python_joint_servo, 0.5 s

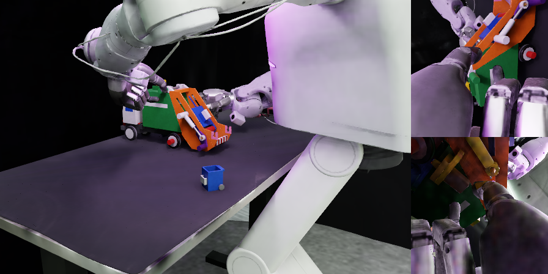R joints 45 -37 24 65 -70 -5 36, 473 -75 106, -7 98 -21, -100 -6 2, 28, tips -40 -76 199, -36 -111 197, -18 -75 99, 1 -78 91, 19 -87 80. L joints 74 -63 8 90 -38 34 -18, 433 158 183, -39 -81 -44, 74 1 -68, 25, tips -43 78 196, -41 112 196, -17 75 101, 3 76 93, 21 82 84. Camera -227 922 338, 54 -80 -26, -83 -56 0
right.servo_j([0.784, -0.650, 0.414, 1.136, -1.229, -0.083, 0.623])
right.gripper.move(0.028)
right.move_thumb(-0.040, -0.076, 0.199)
right.move_index(-0.036, -0.111, 0.197)
right.move_middle(-0.018, -0.075, 0.099)
right.move_ring(0.001, -0.078, 0.091)
right.move_little(0.019, -0.087, 0.080)
left.servo_j([1.295, -1.100, 0.148, 1.566, -0.657, 0.595, -0.315])
left.gripper.move(0.025)
left.move_thumb(-0.043, 0.078, 0.196)
left.move_index(-0.041, 0.112, 0.196)
left.move_middle(-0.017, 0.075, 0.101)
left.move_ring(0.003, 0.076, 0.093)
left.move_little(0.021, 0.082, 0.084)

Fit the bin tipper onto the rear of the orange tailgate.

right.servo_j([0.783, -0.665, 0.418, 1.137, -1.225, -0.072, 0.634])
right.gripper.move(0.031)
right.move_index(-0.035, -0.110, 0.197)
left.gripper.move(0.028)
left.move_thumb(-0.043, 0.079, 0.196)
left.move_index(-0.041, 0.111, 0.196)
